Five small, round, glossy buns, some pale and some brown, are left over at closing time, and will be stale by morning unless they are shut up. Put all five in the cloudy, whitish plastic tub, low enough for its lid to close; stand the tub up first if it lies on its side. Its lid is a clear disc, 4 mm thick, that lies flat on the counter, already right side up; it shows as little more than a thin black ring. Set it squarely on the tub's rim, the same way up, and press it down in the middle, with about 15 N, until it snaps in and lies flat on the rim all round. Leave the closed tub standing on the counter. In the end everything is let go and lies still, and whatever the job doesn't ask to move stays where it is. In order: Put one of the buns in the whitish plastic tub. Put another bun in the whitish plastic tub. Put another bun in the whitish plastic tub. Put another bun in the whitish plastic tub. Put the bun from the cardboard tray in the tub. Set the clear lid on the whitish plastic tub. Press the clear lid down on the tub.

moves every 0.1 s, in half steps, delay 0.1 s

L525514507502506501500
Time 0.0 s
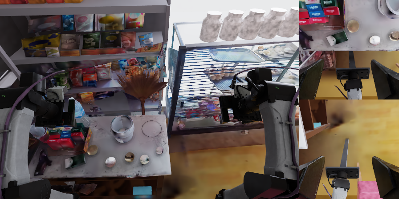C545 R586633349498590544600501501087 L410631346502589546600498501087

L553526514506510501500
L557526514508510501500
L562518513513510501500
L560512512517510501500
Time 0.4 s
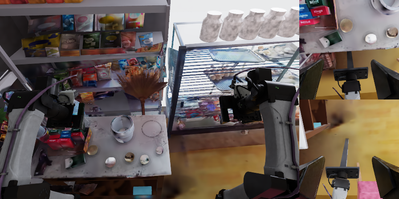C545 R586633349498590544600501501087 L417638347506590543600496494087

L570520510514514502500
L574526510513514501495
L575526512513514501495
L573526513513514499500
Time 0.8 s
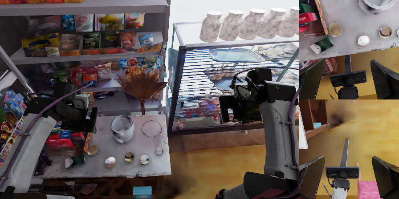C545 R586633349498590544600501501087 L431645347511589543598497482083

L547508513513506499500
L547508513513506499500
L555512513513508499500
L573526507512514498500
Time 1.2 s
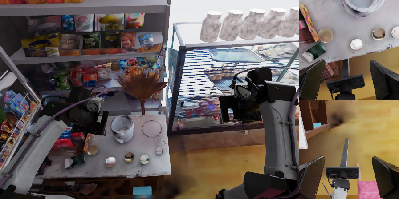C545 R586633349498590544600501501087 L439649348514589544597497475083

L551514507510510498500
L549514512512508498500
L556518515512510498500
L573532512507516499500
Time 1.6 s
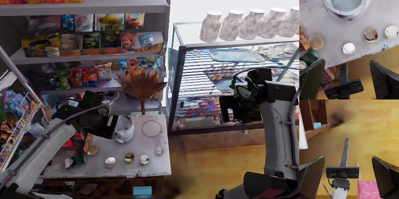C545 R586633349498590544600501501087 L450655348519588544594497466083

L581538513506518501495
L580542517506516501495
L581544515506516501500
L580542517507516499500
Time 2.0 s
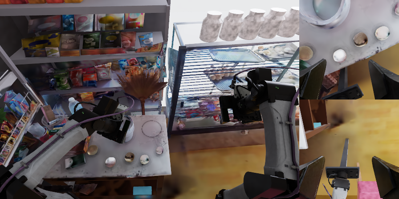C545 R586633349498590544600501501087 L463662347524588541589497454078

L580540517507516499500
L580540517507516499500
L582542516507516499500
L583542514506518501500
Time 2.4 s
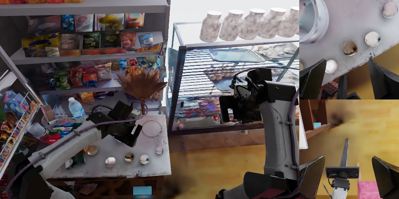C545 R586633349498590544600501501087 L474668348528588539584497446078

L581544513504518500500
L581542513506518501495
L584536516508518497495
L588530518509520495500
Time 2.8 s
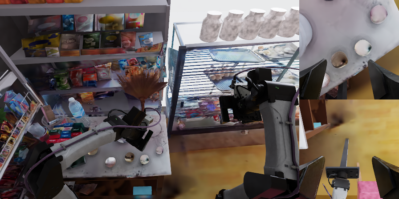C545 R586633349498590544600501501087 L486679348530589534578498437074

L594526520510522496500
L593520522511522494500
L588516518509522493500
L572510515509518495500
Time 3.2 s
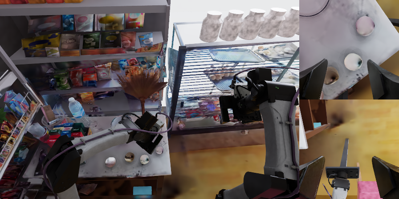C545 R586633349498590544600501501087 L497685348533589532572499431074

L561506515509516495500
L554502512507514494500
L549502512506512496500
L545500511506512496500
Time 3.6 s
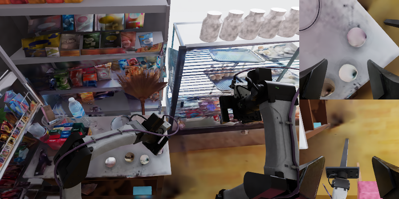C545 R586633349498590544600501501087 L504689350535588532568500427074

L542500509504512495500
L537500505504510495500
L537498505504510495500
L537498505504510495500
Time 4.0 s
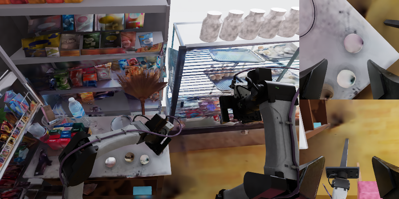C545 R586633349498590544600501501087 L506690350535588531567500425074

L537498505504510495500
L533496505504510495500
L526494505502508496500
L524492504502508496500
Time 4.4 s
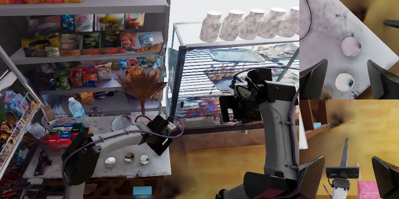C545 R586633349498590544600501501087 L508692350536588531565500424074

L523490503502506496500
L519492502502506496500
L517494501502506496500
L515496500501506498500
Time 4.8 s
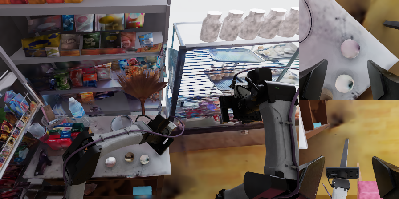C545 R586633349498590544600501501087 L510691351537588531565500424074

L511496500
L506498501
hold
hold
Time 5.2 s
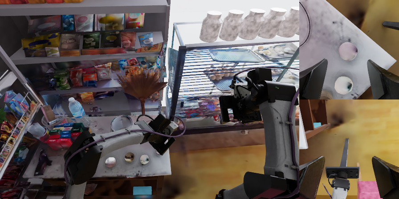C545 R586633349498590544600501501087 L511690351538587531563500422074

hold
L507530505501500498500
L514558508503498497500
L512556507
L503562499500498500500
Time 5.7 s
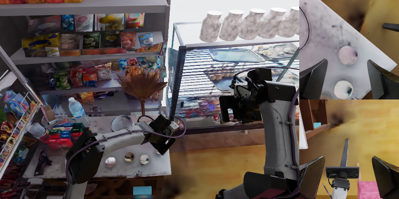C545 R586633349498590544600501501087 L513695352539586531562500422074

L494556498499498502500
L496540500
L494532499
L493520497
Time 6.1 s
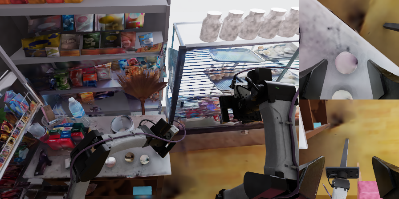C545 R586633349498590544600501501087 L514700352539587531562500422074

L493516497
L489516495
L489516495
L491512496
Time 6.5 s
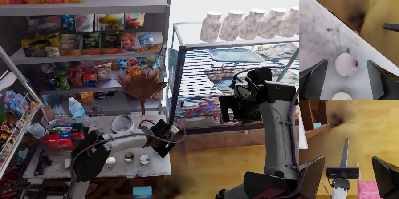C545 R586633349498590544600501501087 L513702351539587531562500422074

L496504500
L499500502500498500460
L497500501500498500460
L497500501499498502474
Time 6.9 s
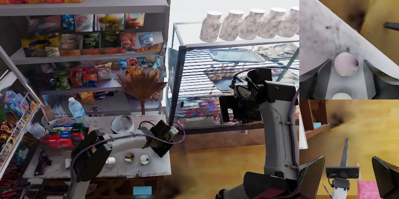C545 R586633349498590544600501501087 L513702351539587531562500422039

L497500501499500502493
L498500499499500502495
L498500499499500502495
hold
L498500499499500502506
L484468496497496501500
L472434495495492502500
L451402514496480498500
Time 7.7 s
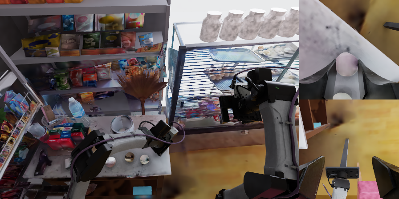C545 R586633349498590544600501501087 L513702351539587531562500422036

L436370534501470492500
L425346559507460483500
L444372554509468484500
L443378552508468486500
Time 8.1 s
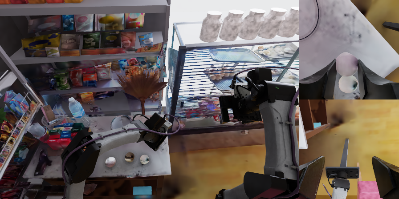C545 R586633349498590544600501501087 L504690354536588533572497430036

L438386548507466488500
L425374553505460487500
L418370565511458485500
L421378564513462484500
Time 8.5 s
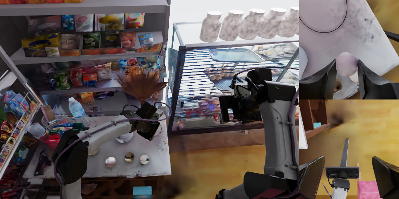C545 R586633349498590544600501501087 L497679362533586539582494443036

L428400552513468486500
L427432549510470487500
L424452555510470487500
L422460560513470486500
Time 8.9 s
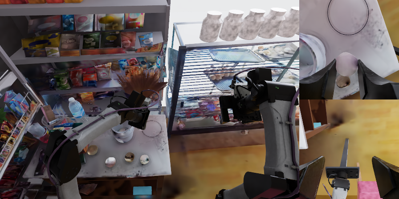C545 R586633349498590544600501501087 L486671371530584546590491457036

L422466560513470484500
L429470559515472485500
L440468555516476483500
L455464548518480484500
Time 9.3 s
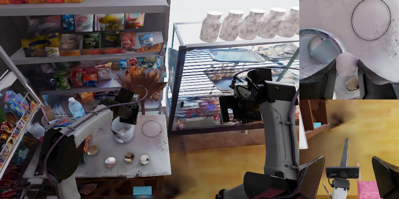C545 R586633349498590544600501501087 L472673380523583550596490473036

L465464542517484486500
L472464536514488487500
L475464533514488487500
L476468531514490488500
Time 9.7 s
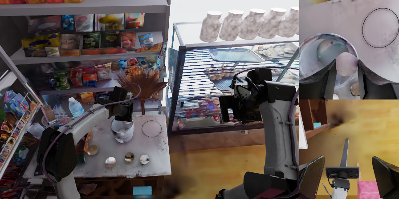C545 R586633349498590544600501501087 L467673384522582553597488479036

L482470527513492490500
L484472523513494490500
L484476523511494489500
L482478523511492489500
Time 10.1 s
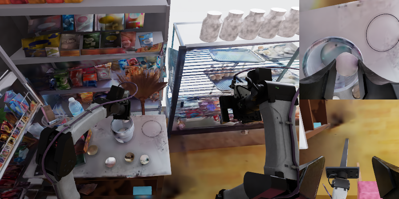C545 R586633349498590544600501501087 L465673386521581555598487482036

L484476523510492491500
L490476519510494491500
L495476517509496493500
L496476516509498493500
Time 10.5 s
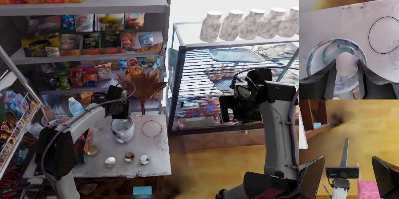C545 R586633349498590544600501501087 L463673387520580556598486485036

L496476516509498493500
L496476516509498493500
L496476516509498493500
L496478514509498493500
L500480511509500495500
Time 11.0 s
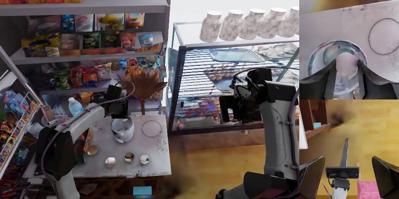C545 R586633349498590544600501501087 L462673389521579557598485486036

L502482505506500496500
L503486499
L499488497
L499488497
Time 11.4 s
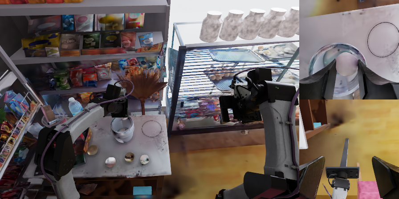C545 R586633349498590544600501501087 L462672389522578559598484485036

L499492497
hold
hold
L499504497
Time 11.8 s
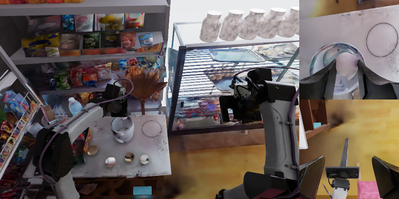C545 R586633349498590544600501501087 L462670389522577560597483485036

hold
hold
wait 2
L499522506503500499500
L502544512505500498500
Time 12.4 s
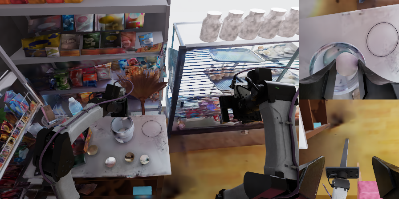C545 R586633349498590544600501501087 L462671389522577560597483485036

L500566511
L501572513
L502566516505500498500
L502564516
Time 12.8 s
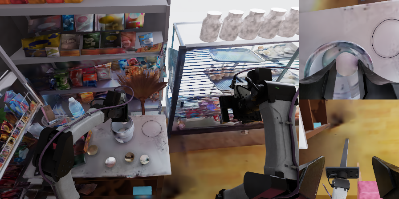C545 R586633349498590544600501501087 L461681388522577560598483486036

L503558514502502501500
L501560509
L501550509
L501544507
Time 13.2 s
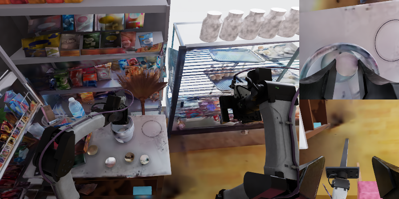C545 R586633349498590544600501501087 L461685388523575562597483485036

L501538507495500502500
L502536505495500502500
L500538504492502503500
L501538503492502503500
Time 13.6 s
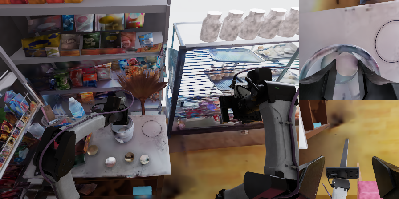C545 R586633349498590544600501501087 L461686389523575562597483485036

L499532502492502503514
L501512503497500501513
L500496504502500501509
L500494504
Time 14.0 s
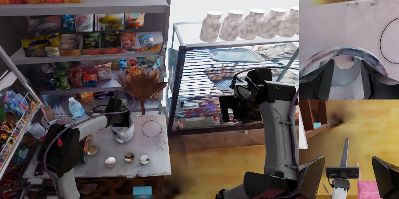C545 R586633349498590544600501501087 L461691388522578559598483486049

L500494504
L501494503
L498468495497500501500
L495442487492500503500
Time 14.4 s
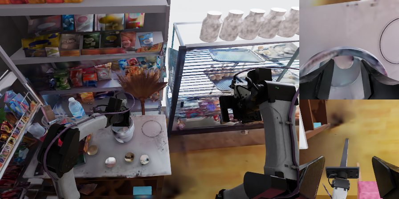C545 R586633349498590544600501501087 L461691389522577559598483486049

L499404476491504505500
L503378462492508508500
L516402433491518511514
L531432407490528513514
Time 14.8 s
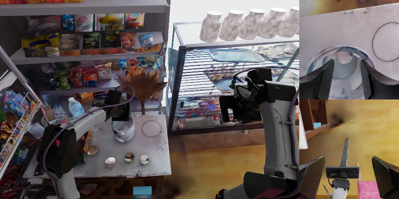C545 R586633349498590544600501501087 L462678390522577559598484485051

L539470393487532516509
L544492386483534519511
L540502386483534519511
L533502386483532519507
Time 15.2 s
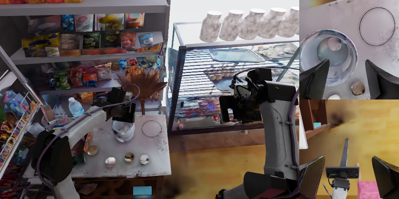C545 R586633349498590544600501501087 L470671379527580553595489469073

L532506385485534520500
L532510385485534520500
L527514392485532520500
L524528397485532520500
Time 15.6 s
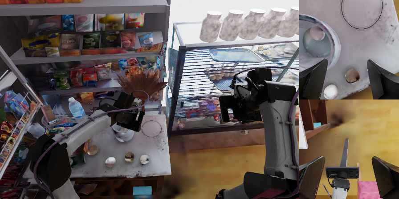C545 R586633349498590544600501501087 L478672368530584546590492456073

L521542400487532521500
L517548403487532521500
L518550406487532521500
L517546414490530519500
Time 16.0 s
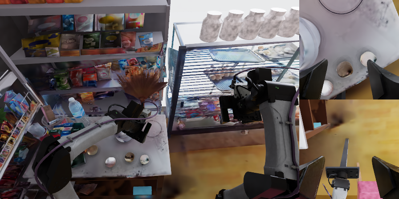C545 R586633349498590544600501501087 L484678356531588537582495443073

L512546420490528519500
L506544431490524518500
L503540442491520516500
L498540449491516516500
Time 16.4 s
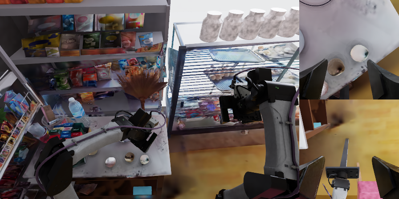C545 R586633349498590544600501501087 L489682347531590530573497432073

L498540454491514516500
L497542455491514516500
L494540458491512516500
L492538462492510514500
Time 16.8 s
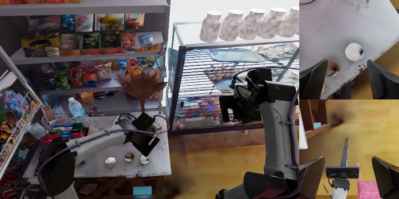C545 R586633349498590544600501501087 L491685343530591527569498428073

L492536464492510514500
L492536464492510514500
L492534464493510512500
L491530466493508512500
